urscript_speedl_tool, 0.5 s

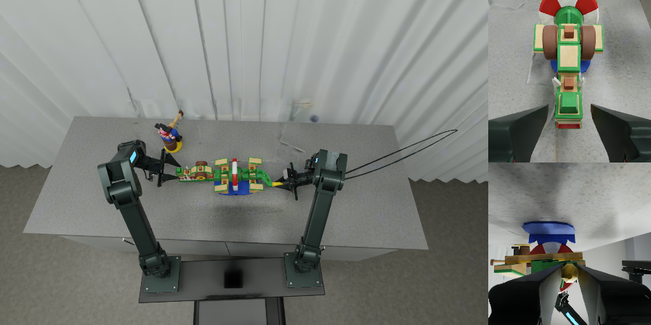R 142 1049 436, -90 42 -3, 3 0 -100, 18. L -296 986 470, 72 70 5, 3 4 -100, 53. Camera 1137, -1 89 46, 100 1 0

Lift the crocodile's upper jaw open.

speedl(in_tool([0.000, 0.000, -0.001, 0.00, 0.00, 0.00]), a=5) # right
rq_move(249) # right
speedl(in_tool([0.001, 0.003, -0.001, 0.00, 0.01, -0.02]), a=5) # left
rq_move(182) # left
